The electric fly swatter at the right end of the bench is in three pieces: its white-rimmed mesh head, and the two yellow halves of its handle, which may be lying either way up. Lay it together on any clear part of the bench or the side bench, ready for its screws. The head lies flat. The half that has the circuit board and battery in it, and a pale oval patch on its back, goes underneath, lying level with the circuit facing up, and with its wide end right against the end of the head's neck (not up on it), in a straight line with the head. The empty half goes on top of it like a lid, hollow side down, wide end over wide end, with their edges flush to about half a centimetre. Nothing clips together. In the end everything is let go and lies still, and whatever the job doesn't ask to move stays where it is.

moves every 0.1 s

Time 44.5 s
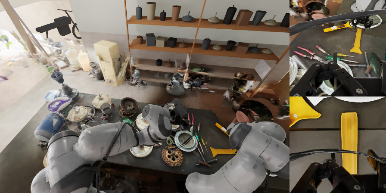C545 R683768366500600499496499400062e614628307 L575683373580557520524500403062e442615290

R501508500500498500500
R501507500500497500500
R501507500500497500500
R502507499
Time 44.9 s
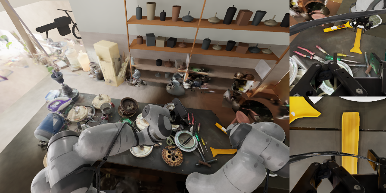C545 R683771365499600499500499400062e616629308 L575683373580557520524500403062e442615290

R502503500
hold
hold
hold
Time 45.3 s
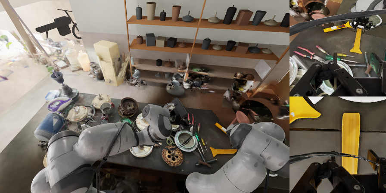C545 R683771366499600500500500400062e616629308 L575683373580557520524500403062e442615290

hold
R500507500
R499512500
R500515500
R501510501
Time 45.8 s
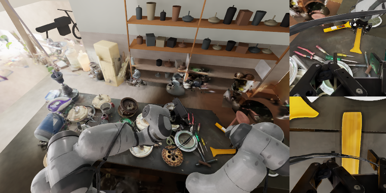C545 R683775365499600499500499400062e618631310 L575683373580557520524500403062e442615290

R501506501
R501506501
R501508500
R501509501
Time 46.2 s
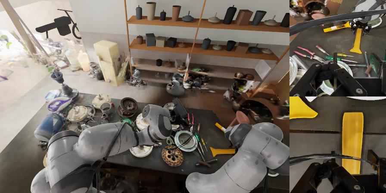C545 R683777365499600499500499400062e619632311 L575683373580557520524500403062e442615290

R501508501
R501505501500500499460
R501502500500500499460
R501500500500500500460
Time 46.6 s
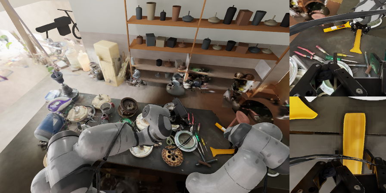C545 R683779365500600499500499400048e620633311 L575683373580557520524500403062e442615290

R500500500500500500460
R500500500500500500462
R500500500500500500464
R500500500500500500464
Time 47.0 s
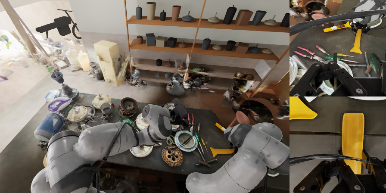C545 R683779365500600499500499400037e619633311 L575683373580557520524500403062e443615290

R500500500500500500464
R499485501500501500490 L501502500
R499470501500502499490 L503503500
R497460500500503500490 L505503501
R497476498 L505502501
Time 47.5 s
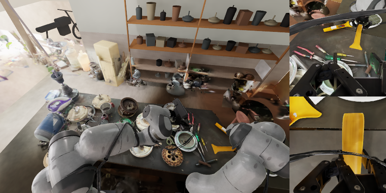C545 R683769366500600500498500400037e615628307 L575684373580557519524500403062e443615290

R493486500500509498490 L505502502
R489485503500516496490 L506504502
R484479504499518495490 L508504502
R485480503498518496490 L509505502
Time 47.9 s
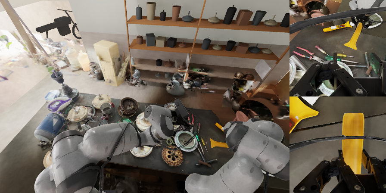C545 R678761368504600500478500402037e608624305 L577686374580557519524500403062e445616291

R489489501498518496490 L508504502
R488491503498518496490 L507504502
R487489503498518496490 L507504502
R487488503498518496490 L507504502
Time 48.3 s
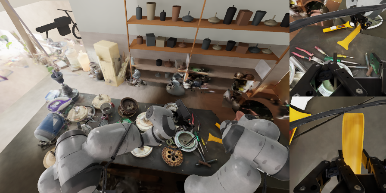C545 R672756369509599495450500413037e603621303 L580687374580557519524500403062e448617292

R488490502498518497490 L508504503
R487491502497518497490 L508504503
R487490503497518497490 L508504503
R487489503496518496490 L507505502
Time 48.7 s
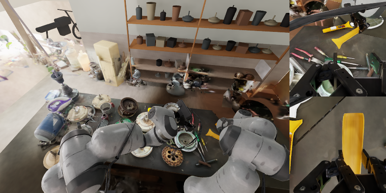C545 R667752371511599488428500430037e599620302 L582689375580557519524500403062e451618293

R488490502496518497490 L507504502
R488490503496518497490 L507504502
R488489504497518498490 L508504503
R487489503496517498490 L508505503
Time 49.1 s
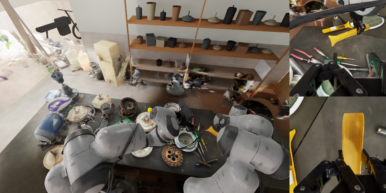C545 R661748372510598481412500452037e597619302 L585691375580557519524500403062e454619293

R487490503496518498490 L508505503
R487490505496518498490 L507504502
R487490505496518499490 L507504502
R487490504496518499490 L507504503
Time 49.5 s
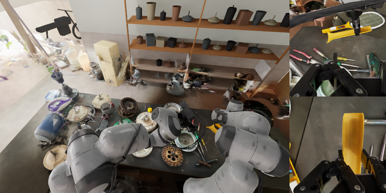C545 R656744373506596473403500478037e596620304 L587693376580557519524500403062e456620294

R487491505496518500490 L508505503
R486491505496518500490 L508505503
R486490505496518500490 L507505502
R486490505496518500490 L507504503
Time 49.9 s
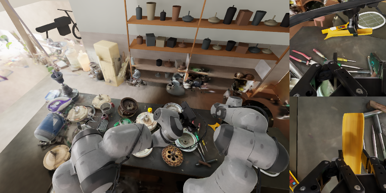C545 R650740375498594467400500505037e596620306 L590695376580557519524500403062e459621295

R485490505496518501490 L507504503
R487491505496518501490 L508504503
R487491505496518501490 L508505502
R486490505496518501490 L507504502
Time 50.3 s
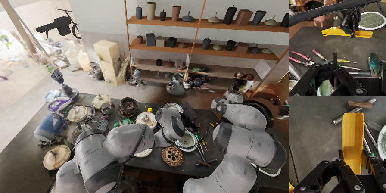C545 R644736377488592463405500531037e596621308 L592696377580557519524500403062e462623296

R486490505496518502490 L507504502
R486490505496518502490 L507504503
R486490505496519502490 L508505503
R486490506497518502490 L507505503
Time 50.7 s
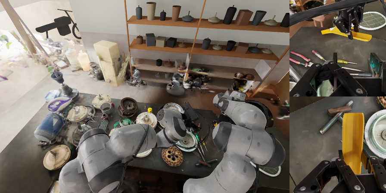C545 R638732379475590463417500556036e597622310 L595698378579558519524500403062e464624297

R486490506497518503490 L507504502
R486490505497518503490 L507504502
R487491505497518503490 L508505503
R487490505498518503490 L508505503
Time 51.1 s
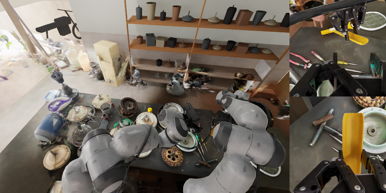C545 R633728381464587467433500574036e597622310 L597700378580558519524500403062e466625297

R486490504498518503490 L507505503
R486489504498518503490 L507504502
R491494502499511502490 L505503502
R492495502499509502490 L505502502
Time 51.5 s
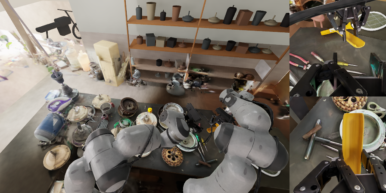C545 R628724382454585475453500588036e597621307 L599701379580557519524500403062e469627298

R491495503499511503490 L504503502
R491493503499511503490 L505503502
R496496500500507501490 L504503501
R495497501500505501490 L503501501
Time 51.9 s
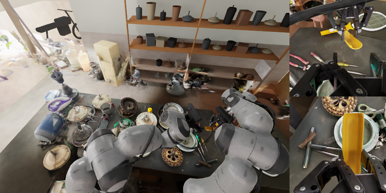C545 R625722383448583480464500593036e597620305 L600702379580557519524500403062e470628299

R494497502500507501490 L503502501
R494496503499508502490 L504502502
R494496502499508502490 L505503502
R494497502500507502490 L504502501
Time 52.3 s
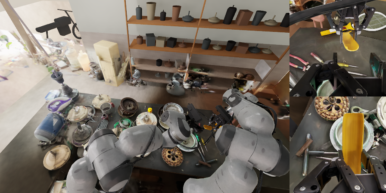C545 R623721384445582485475500597036e596620304 L601703379580557519524500403062e470628299

R497498500500504501490 L502502501
hold
hold
hold
hold
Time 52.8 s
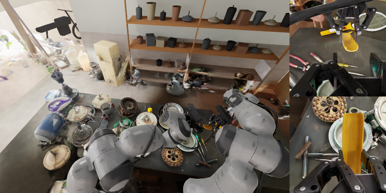C545 R622720384444582487477500597036e596619303 L601703379580557519524500403062e471628299

hold
hold
L510505502
L519511504
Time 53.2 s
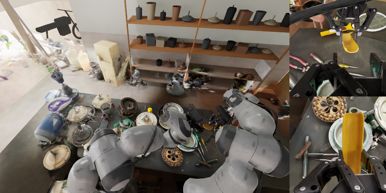C545 R622720384444582486477500597036e596619303 L602703379580557519524500403062e471629300

L524515505500500501500
L519512505
L514506504
L507503502
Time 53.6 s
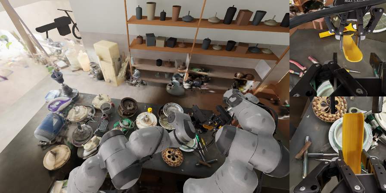C545 R622720384444582486477500597036e596619303 L611709381579558519524500403062e479636302

L506504501
L506504501
L508505501
L507505502
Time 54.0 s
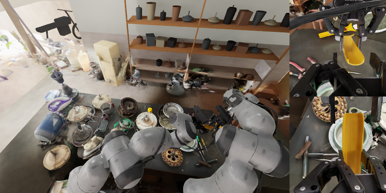C545 R622720384444582486477500597036e596619303 L613711382579558519524500403062e481638303

L506503502
L506503501
L505504501
L503502501500499501460
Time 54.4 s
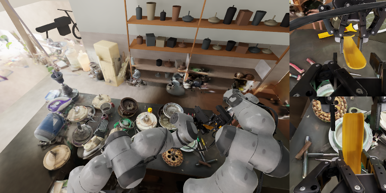C545 R622720384444582486477500597036e596619303 L615712382579558520524500403060e483640303

L501500501501499501460
L501500500501500500460
L501501499500500500460
L500500500500500500461
